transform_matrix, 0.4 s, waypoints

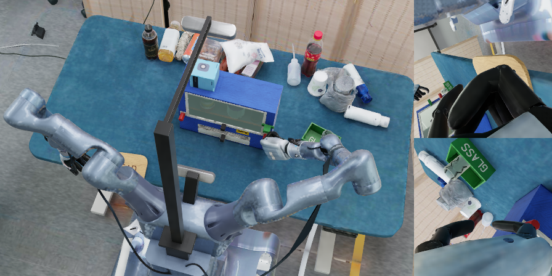R 371 -238 178, 73 -26 -63, -22 79 -58, 25, tips -2 95 116, -15 118 145, -20 78 90, -37 80 83, -54 81 72. L 155 382 74, 9 -83 -55, 30 55 -78, 53, tips 2 88 132, 19 131 152, 19 79 82, 36 83 73, 54 83 67. Camera -562 -215 1787, 47 13 -87, 26 -96 0
right matrix: -0.644 -0.216 0.734 0.371 -0.560 0.786 -0.261 -0.238 -0.520 -0.580 -0.627 0.178; gripper: 0.025; thumb: -0.002 0.095 0.116; index: -0.015 0.118 0.145; middle: -0.020 0.078 0.090; ring: -0.037 0.080 0.083; little: -0.054 0.081 0.072
left matrix: -0.950 0.298 0.093 0.155 0.091 0.550 -0.830 0.382 -0.299 -0.780 -0.550 0.074; gripper: 0.053; thumb: 0.002 0.088 0.132; index: 0.019 0.131 0.152; middle: 0.019 0.079 0.082; ring: 0.036 0.083 0.073; little: 0.054 0.083 0.067

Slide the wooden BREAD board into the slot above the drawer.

right gripper: 0.031; index: -0.014 0.117 0.145
left matrix: -0.881 0.099 0.462 0.126 -0.394 0.388 -0.834 0.394 -0.262 -0.917 -0.303 0.048; gripper: 0.038; thumb: 0.001 0.091 0.128; index: 0.019 0.125 0.151
